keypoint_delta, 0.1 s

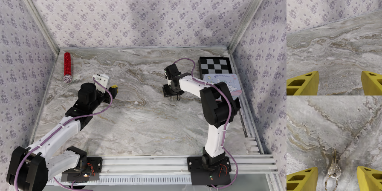R 151 931 566, -6 94 33, 98 -1 20, 45. L -168 760 505, 36 37 85, 92 1 -39, 48. Camera 952, -1 86 51, 100 1 0

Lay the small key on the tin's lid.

R501512498501498502492499501 L500500500504499498496499502
